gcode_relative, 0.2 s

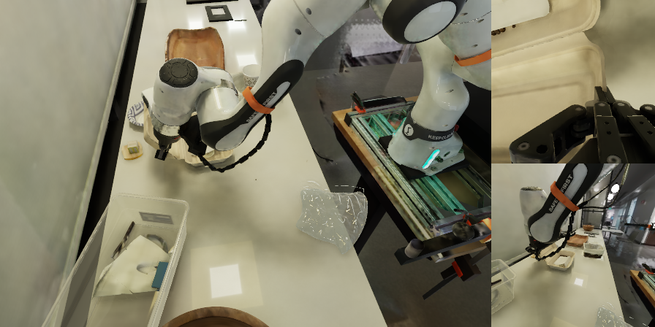R 732 -146 107, 24 -34 -91, 40 89 -23, 2. Camera 651 474 716, -17 -64 -75, -97 25 0

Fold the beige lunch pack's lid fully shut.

G91 G1 X-10.5 Y0.2 Z6.8 A-0.1 B-8.1 C0.2 S0.6
